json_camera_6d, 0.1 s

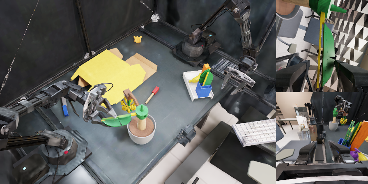R 429 -10 1034, -71 59 -40, -71 -55 44, 42. L -95 102 780, 83 53 -16, 34 -71 -62, 48. Camera 918, 0 -63 -78
{"right": {"position": [0.429, -0.010, 1.034], "rotation": [-0.041, -0.596, -0.802, -0.708, -0.549, 0.444], "gripper": 0.042}, "left": {"position": [-0.095, 0.102, 0.780], "rotation": [0.443, -0.467, 0.765, 0.336, -0.705, -0.625], "gripper": 0.048}}

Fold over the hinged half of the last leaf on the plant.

{"right": {"position": [0.429, -0.010, 1.034], "rotation": [-0.041, -0.596, -0.802, -0.708, -0.549, 0.444], "gripper": 0.042}, "left": {"position": [-0.102, 0.101, 0.774], "rotation": [0.510, -0.414, 0.754, 0.341, -0.707, -0.619], "gripper": 0.048}}
